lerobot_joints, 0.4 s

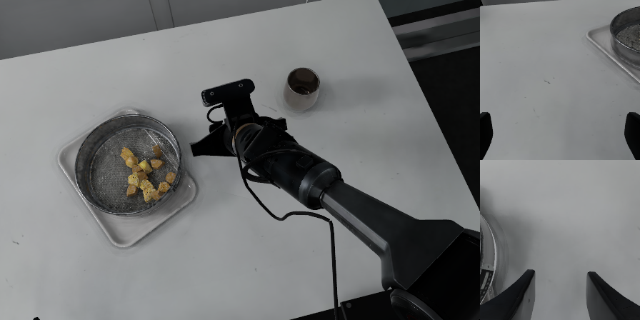R joints 29 105 -71 -19 26 37, 431 -104 120, 60 12 -80, 10 -99 -7, 36. L joints 5 2 0 -6 26 9, 172 300 129, 90 5 -43, 2 -100 -8, 100. Camera 114 -47 765, 37 -9 -93, -23 -97 0
{"right_j1.pos": 28.5, "right_j2.pos": 104.8, "right_j3.pos": -71.2, "right_j4.pos": -19.0, "right_j5.pos": 25.6, "right_j6.pos": 37.5, "right_grip.pos": 36, "left_j1.pos": 5.4, "left_j2.pos": 2.4, "left_j3.pos": 0.2, "left_j4.pos": -5.5, "left_j5.pos": 26.3, "left_j6.pos": 9.2, "left_grip.pos": 100}

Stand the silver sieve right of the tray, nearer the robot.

{"right_j1.pos": 40.3, "right_j2.pos": 119.0, "right_j3.pos": -94.5, "right_j4.pos": -17.6, "right_j5.pos": 48.8, "right_j6.pos": 46.6, "right_grip.pos": 36, "left_j1.pos": 5.4, "left_j2.pos": 2.4, "left_j3.pos": 0.2, "left_j4.pos": -5.5, "left_j5.pos": 26.3, "left_j6.pos": 9.2, "left_grip.pos": 100}
